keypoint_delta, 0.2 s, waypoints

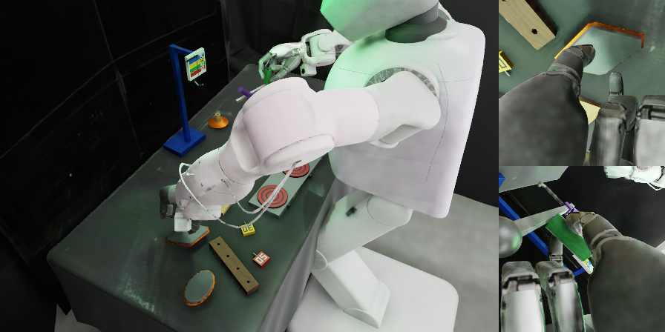R 48 634 1100, -49 54 -68, 84 8 -54, 16, tips -41 -84 196, -40 -108 195, -24 -79 95, -4 -82 90, 15 -87 80. L -180 786 623, -18 97 -18, -70 0 71, 32, tips -47 76 196, -45 117 196, -25 78 98, -4 80 93, 15 85 83. Camera 870, -1 68 73, 100 2 0

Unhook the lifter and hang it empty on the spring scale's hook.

R475505491510500492482496509t500500500i500501500 L500500500497500503503500497i500500500m500500500r500500500
